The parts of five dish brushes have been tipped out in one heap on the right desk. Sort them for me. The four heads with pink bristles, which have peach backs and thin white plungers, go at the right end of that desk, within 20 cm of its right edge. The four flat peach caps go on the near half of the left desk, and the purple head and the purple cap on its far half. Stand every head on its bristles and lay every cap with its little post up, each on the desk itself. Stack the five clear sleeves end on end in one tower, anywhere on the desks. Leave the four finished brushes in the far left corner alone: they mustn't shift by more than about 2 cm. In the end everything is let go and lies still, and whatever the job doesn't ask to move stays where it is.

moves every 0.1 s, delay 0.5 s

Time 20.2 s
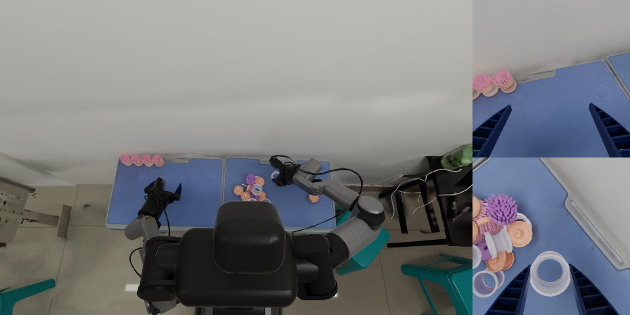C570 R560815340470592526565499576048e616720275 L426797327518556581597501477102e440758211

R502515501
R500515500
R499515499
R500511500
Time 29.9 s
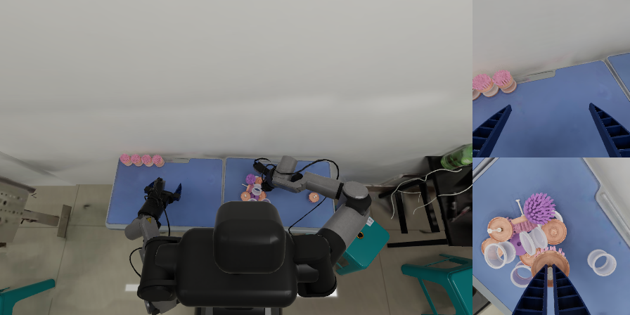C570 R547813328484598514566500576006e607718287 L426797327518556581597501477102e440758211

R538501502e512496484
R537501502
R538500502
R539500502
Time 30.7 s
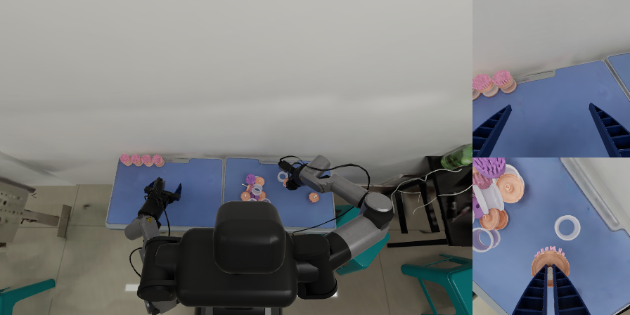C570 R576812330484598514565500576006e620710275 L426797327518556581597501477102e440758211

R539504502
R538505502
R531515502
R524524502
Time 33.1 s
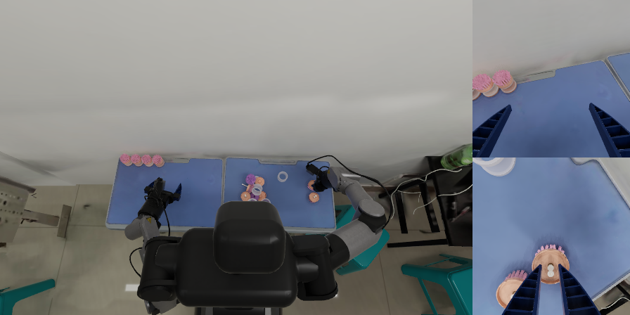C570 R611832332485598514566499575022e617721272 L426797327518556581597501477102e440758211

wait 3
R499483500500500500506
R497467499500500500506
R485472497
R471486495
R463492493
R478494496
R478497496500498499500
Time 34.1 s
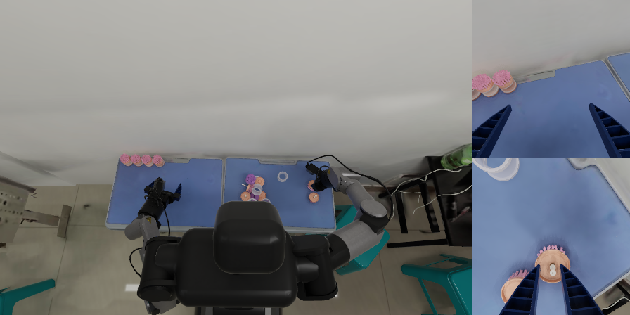C570 R610828332485598514567500575027e619719271 L426797327518556581597501477102e440758211

R472499494
R462499493500499499500
R475500495
R474500494e497508499
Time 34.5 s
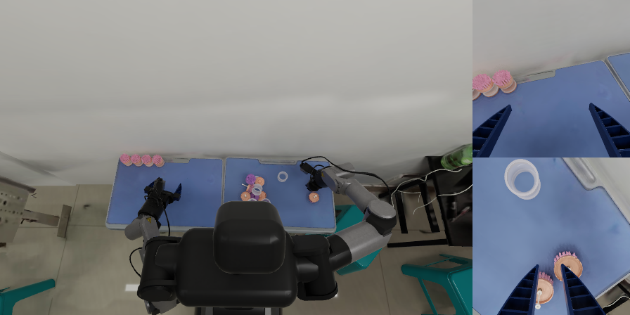C570 R600822331485598514567500575028e622713270 L426797327518556581597501477102e440758211

R470500494e496511500
R460500493501499501500
R475500495
R475501493
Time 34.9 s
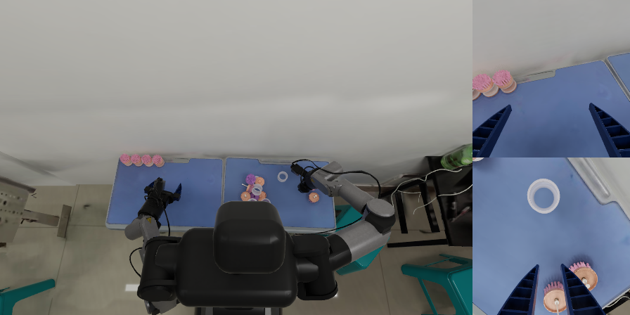C570 R589822329487598515566498575028e621713271 L426797327518556581597501477102e440758211

R471501493500500498500
R461500493
R474499495
R475499495
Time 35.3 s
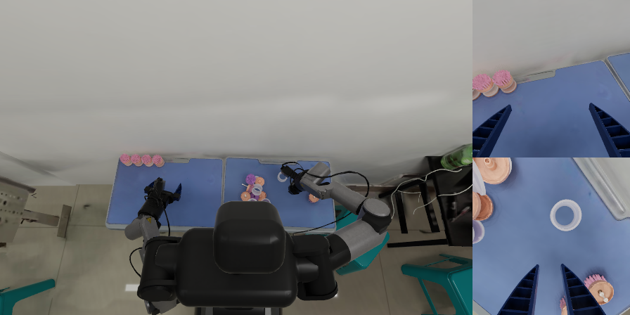C570 R578821327487598516566497575028e619717272 L426797327518556581597501477102e440758211

R471500495
R461500493500499500500
R476500495
R475500495
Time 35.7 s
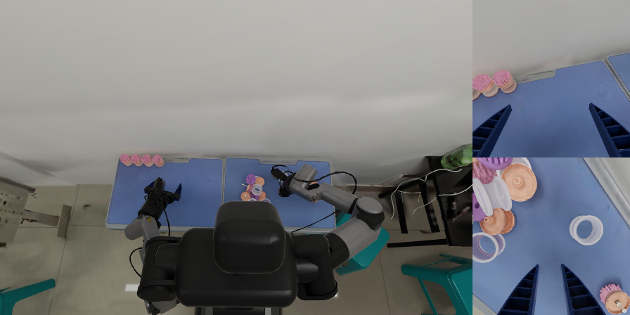C570 R566822324488598516566496575028e616721274 L426797327518556581597501477102e440758211

R471500495500500498500
R461499493
R474499496
R476500496
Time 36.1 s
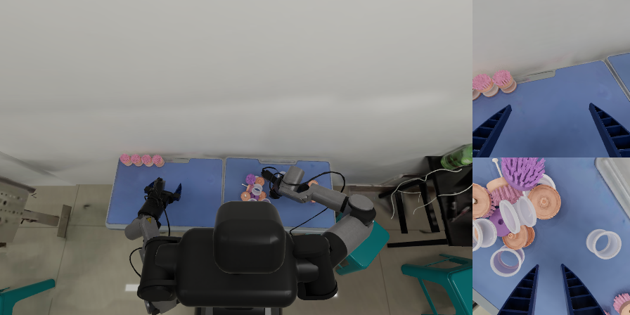C570 R555822322489598516566495575028e611726278 L426797327518556581597501477102e440758211

R471500495501500499500
R465500494
R476500495
R483501497501500499500
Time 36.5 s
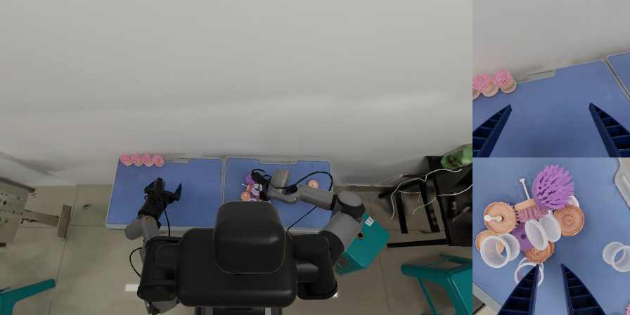C570 R543822320490598516566494575028e604731281 L426797327518556581597501477102e440758211

R484502498e485497514
R483502496e486494516
R488501499
R490502499
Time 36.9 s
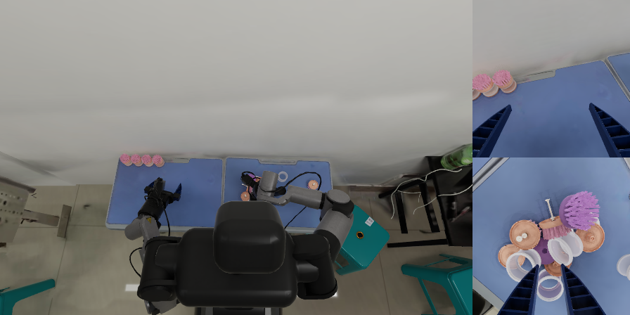C570 R532822317490598517565494575028e596735284 L426797327518556581597501477102e440758211

R492502499
R494501499e492493510
R495501499e493491512
R495500501
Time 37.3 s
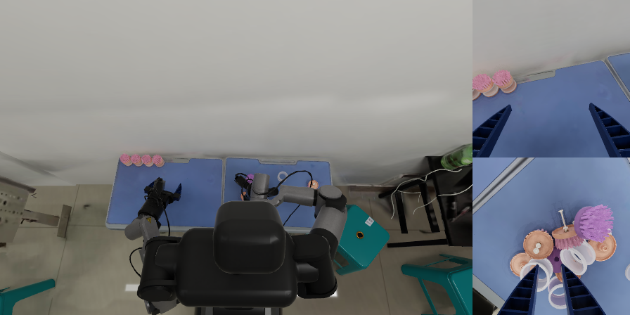C570 R525822316491598518566493575028e591734288 L426797327518556581597501477102e440758211

R495501499
R496501499
Re496495506
Re497494506
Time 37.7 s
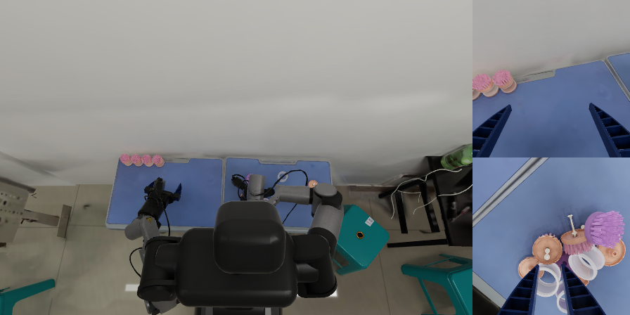C570 R522823315491598517566493575028e588734290 L426797327518556581597501477102e440758211

R502500502
R502500501
hold
hold
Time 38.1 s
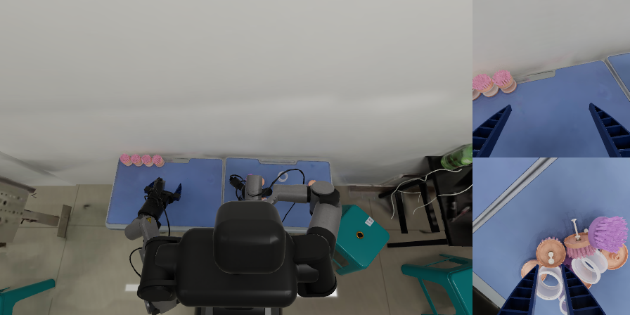C570 R519823315491598517565493575028e586733292 L426797327518556581597501477102e440758211

hold
hold
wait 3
R500511502
R499521504500500501500
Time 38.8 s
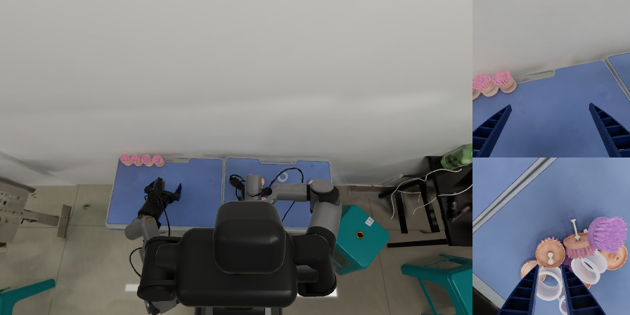C570 R520823315491598518565492575028e585732293 L426797327518556581597501477102e440758211

R499522502
R499518501
R498513501
R499511501
R499506500500500500472
R499502499500500500472
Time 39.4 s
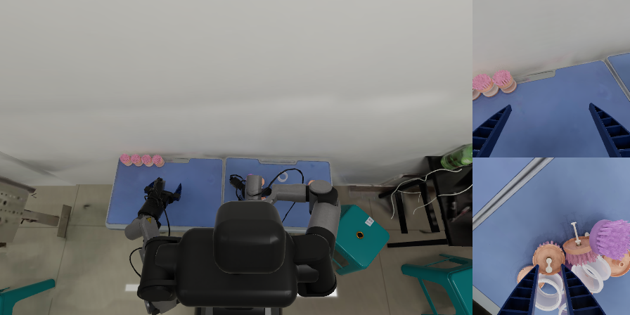C570 R520828317490598518566493575028e584733292 L426797327518556581597501477102e440758211

R499501499500499500486
hold
hold
hold
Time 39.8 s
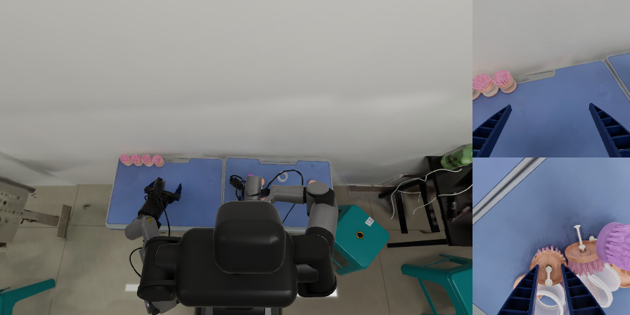C570 R519833317490598518566493575022e583735291 L426797327518556581597501477102e440758211

R499495499
R499489500
R500480501
R500474502
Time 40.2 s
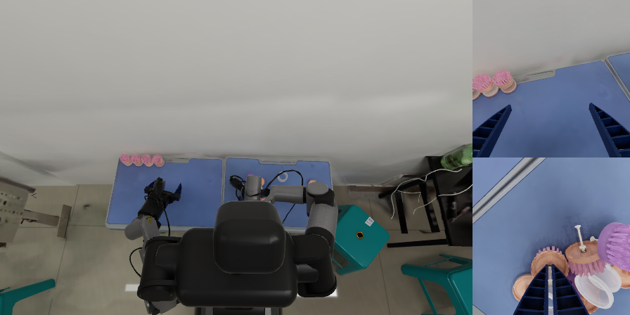C570 R519833317490598518566493575004e583735291 L426797327518556581597501477102e440758211

R499462502
R499453502
R498469504
R498489504e501490505
Re500495503
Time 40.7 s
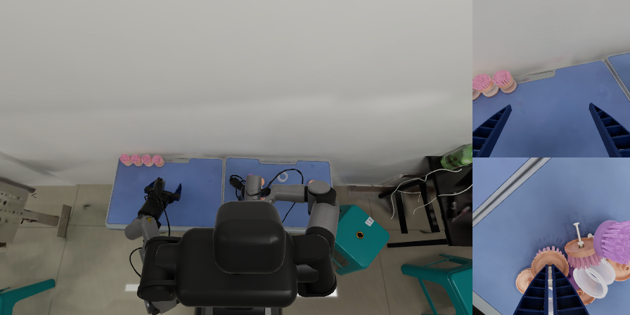C570 R519828316491598517565493576004e584733292 L426797327518556581597501477102e440758211

R501499502
hold
hold
hold
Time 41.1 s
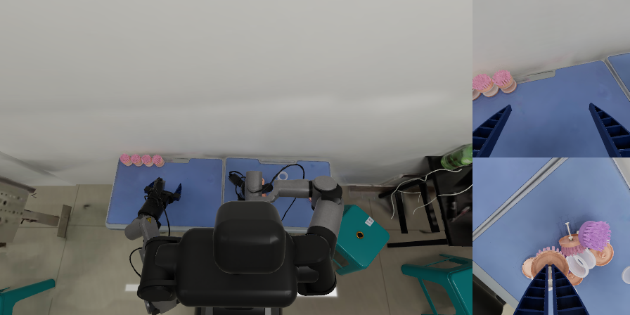C570 R519815317490598518565493576004e587728295 L426797327518556581597501477102e440758211

hold
R514501497
R528503493
R526504493499501500497
R525504492
R529504492
R536505491499500501497e530486485
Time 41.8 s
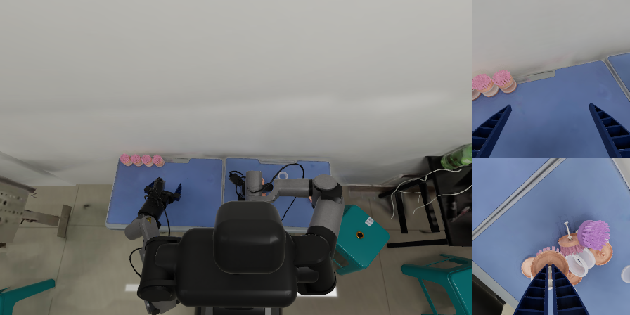C570 R520815317490598518565493576004e588726295 L426797327518556581597501477102e440758211

R522503493e519489491
R524503494
R528503492
R538505490
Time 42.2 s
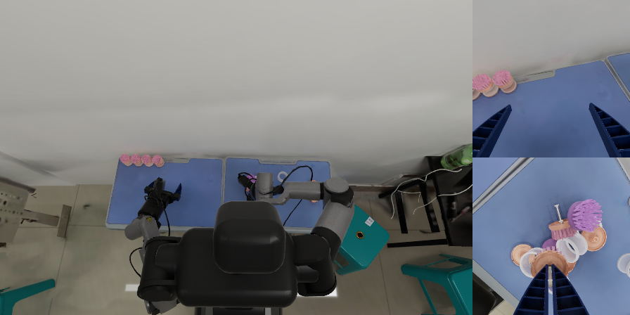C570 R531816315490598518566493575004e597724292 L426797327518556581597501477102e440758211

R522503493
R522503493
R528503492500500502497
R538505490
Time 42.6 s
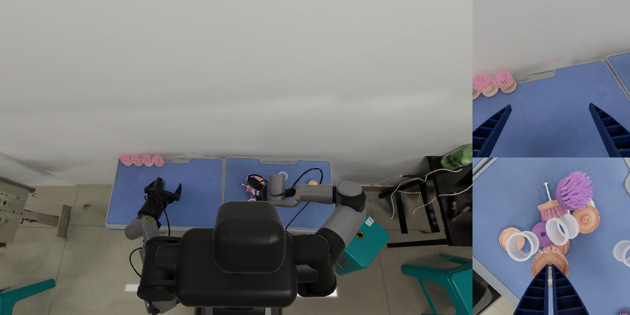C570 R542818313488598517565495575004e606720287 L426797327518556581597501477102e440758211

R524503493
R522503493
R528504492499499501497
R538505490
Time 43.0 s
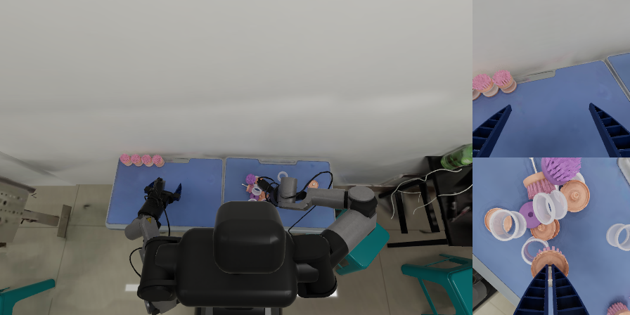C570 R552819311488598517565495576004e613716281 L426797327518556581597501477102e440758211

R525503495e509494485
R524503494e508495485
R529504492499501501497
R539505491
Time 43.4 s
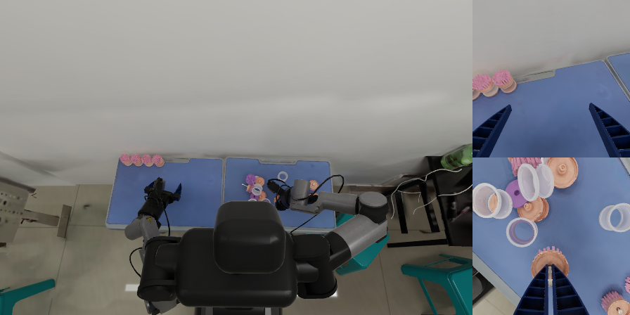C570 R563820308486598517565496576004e620711275 L426797327518556581597501477102e440758211

R524503495
R524503494
R529504492
R540506490499501500497
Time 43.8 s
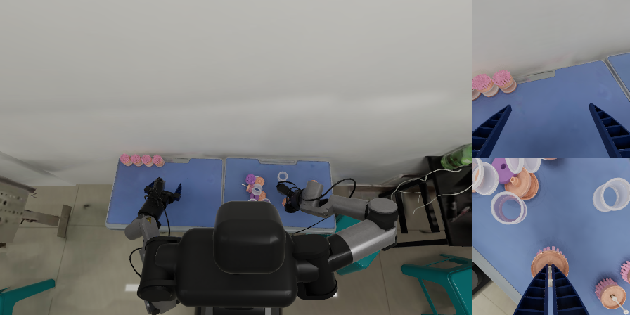C570 R574821306486598516565497576004e624707269 L426797327518556581597501477102e440758211

R524503494
R525503495
R528504493
R535505491499501499497
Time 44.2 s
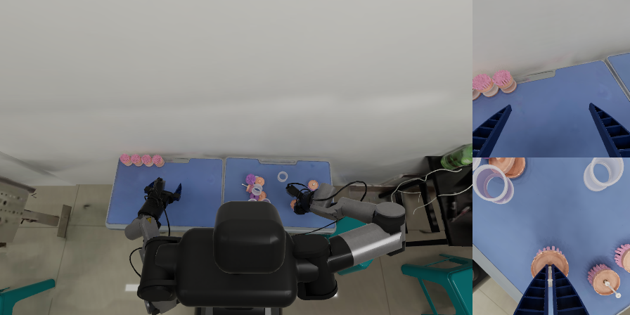C570 R585823304485598515565498576004e627702265 L426797327518556581597501477102e440758211

R525504494
R518506497
R514509498
R512510496
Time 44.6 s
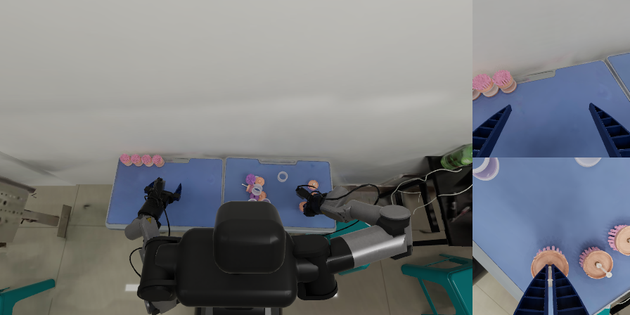C570 R596824301484598515565499576004e628699262 L426797327518556581597501477102e440758211

R509508496
R507506497
R504504499
R502505499
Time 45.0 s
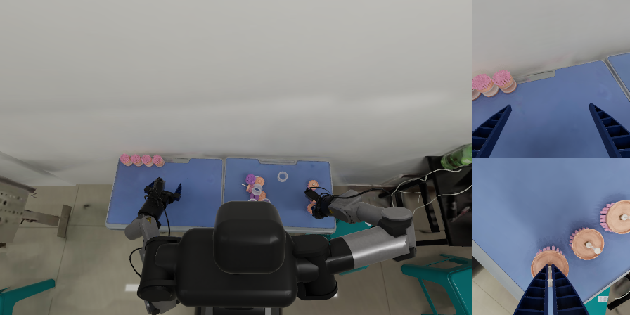C570 R606826300485598515565499576004e629697261 L426797327518556581597501477102e440758211

R500507500
R500508499
R499508499e500509497
R500505499e500507497
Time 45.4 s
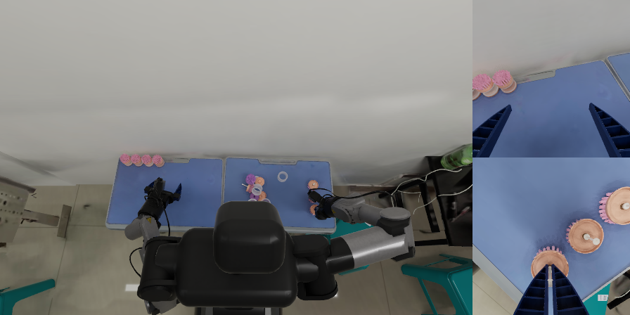C570 R609829299485598514566499575004e628699261 L426797327518556581597501477102e440758211

R499502499499500501520
R500501500500500501520
R500501501500500500514
hold
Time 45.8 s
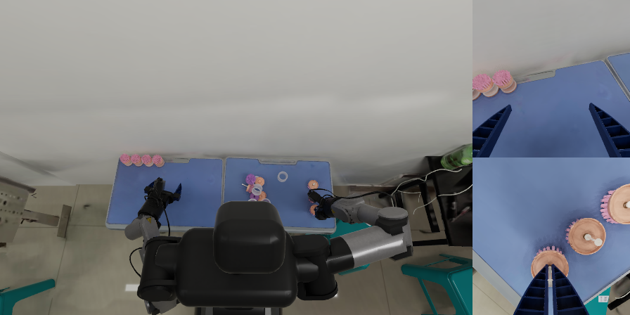C570 R610831299485598514566499576004e628701261 L426797327518556581597501477102e440758211

hold
hold
hold
hold
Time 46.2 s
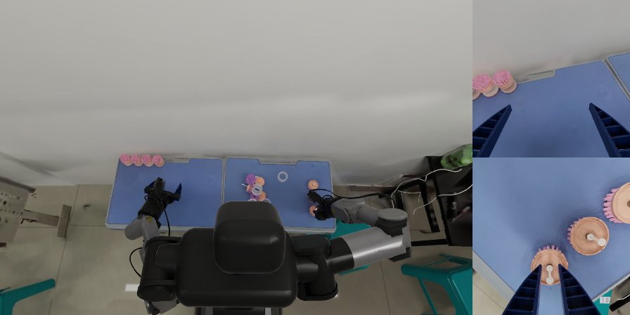C570 R610832298484598514566500576022e628702261 L426797327518556581597501477102e440758211

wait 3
R501485499
R501470499
R490471507500500500540
R475480514500500501540
R474487515500499502536
R474493515499499504517
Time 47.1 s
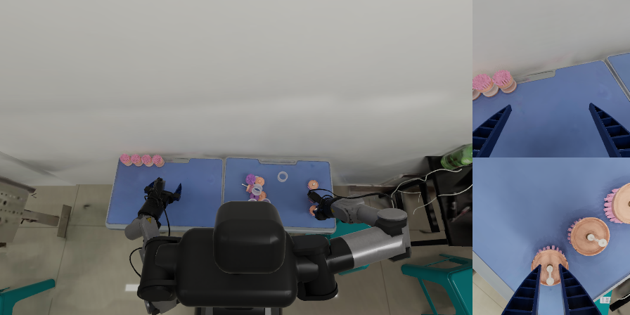C570 R609832298484598514565500576022e628701261 L426797327518556581597501477102e440758211

R469498516498500506506
R466499519499500506500
R481499512500500503500
R481499512499500503500
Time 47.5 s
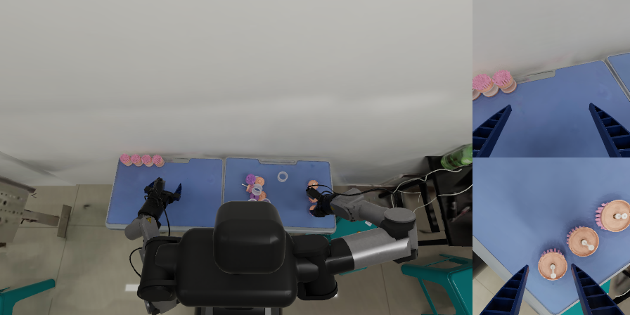C570 R604822301484598513566501575061e629696260 L426797327518556581597501477102e440758211

R475500514498500504500
R466499520499499505500
R481500512
R480499512500500502500e496512506
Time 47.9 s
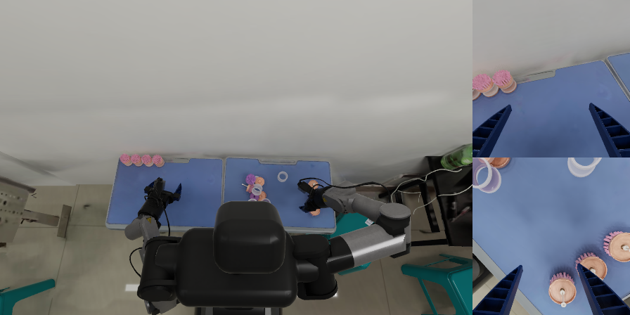C570 R593821307477597511566507575072e627699265 L426797327518556581597501477102e440758211

R475500514499500503500e493515509
R465500518499500505500
R468500518498500504500
R467499519498500505500
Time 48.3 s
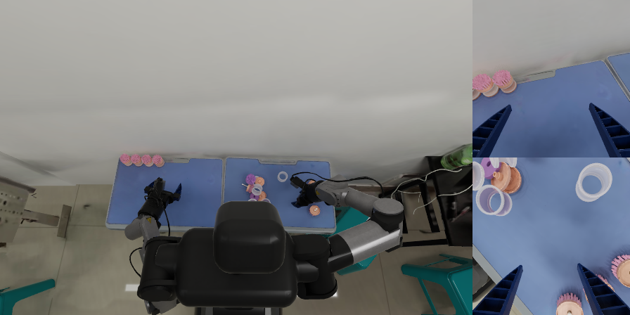C570 R583821312473596508565512575072e625703269 L426797327518556581597501477102e440758211

R467499520499500505500
R468500519499500504500
R468499518499500504500
R468499519499500505500
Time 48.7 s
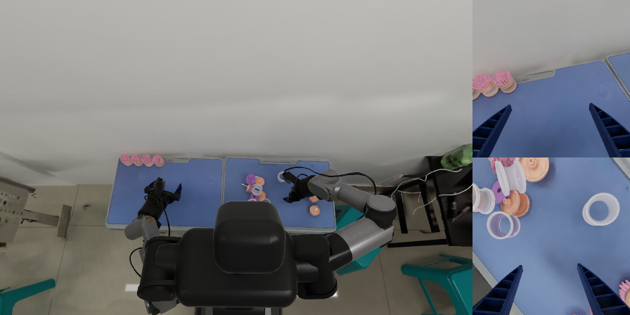C570 R572821317469595506565516575072e621708273 L426797327518556581597501477102e440758211

R468499519499500505500
R468500518498500504500
R470500517498500504500
R480499512
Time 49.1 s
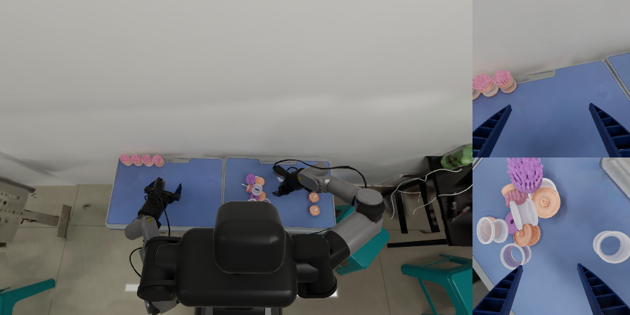C570 R558821324463593504564522574072e615714280 L426797327518556581597501477102e440758211

R485499509
R485500508500500502500e489510504
R484500508e488511503
R489501506499500502500
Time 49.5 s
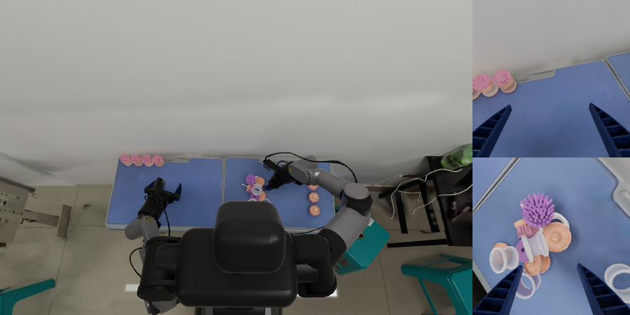C570 R545821331457590502562529573072e607719286 L426797327518556581597501477102e440758211

R490500505
R493500505
R493500504500500501500
R494500503
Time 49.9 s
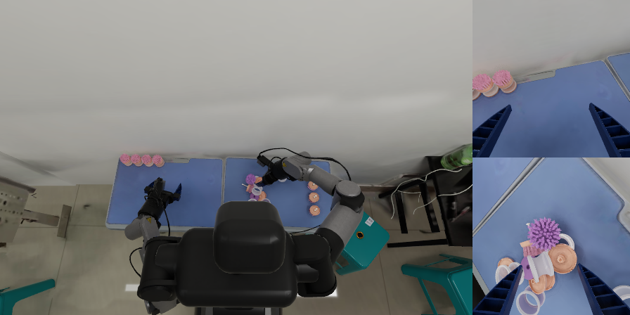C570 R538820335454589501561530573072e602722289 L426797327518556581597501477102e440758211

R494500503499500501500
R493499504
R496500503
R498500501
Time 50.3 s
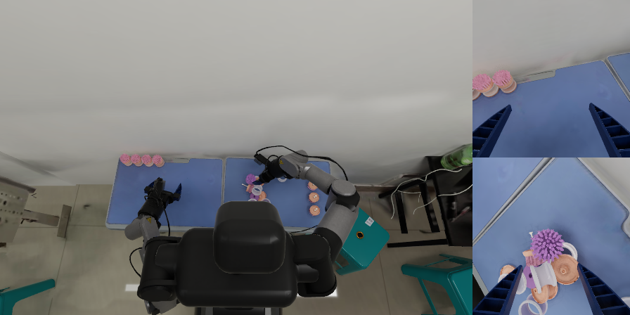C570 R534821337453588500561532573072e599724291 L426797327518556581597501477102e440758211

hold
hold
hold
R493511499500500501500
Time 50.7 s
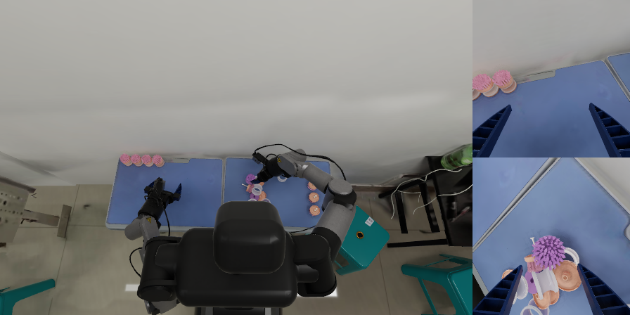C570 R532821338452588500560533572072e596725292 L426797327518556581597501477102e440758211

R486522499
R485524498
R489522499
R493516500
R495511499
R498506500500500500460
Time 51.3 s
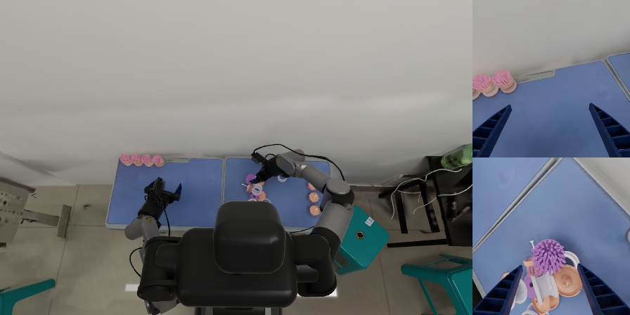C570 R530823338452588500560533573072e594726292 L426797327518556581597501477102e440758211

R500503500500500500460
R501501500500500500460
R500500500500500500460
R500500500500500500460
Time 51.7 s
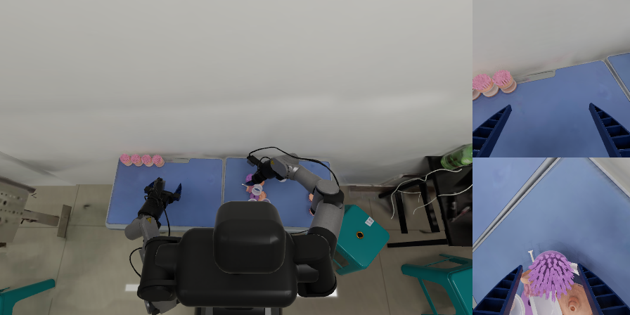C570 R525831338451587500560534572072e588731292 L426797327518556581597501477102e440758211

R500500500500500500460
R500495499
R500490499
R501484500
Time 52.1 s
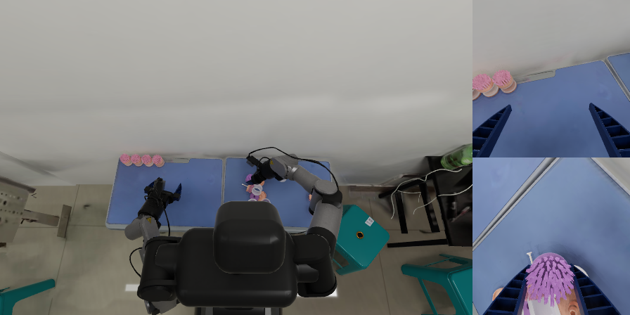C570 R525832338451587500560534573050e587732292 L426797327518556581597501477102e440758211

R501480501
R501470501
R501462500
R501475501
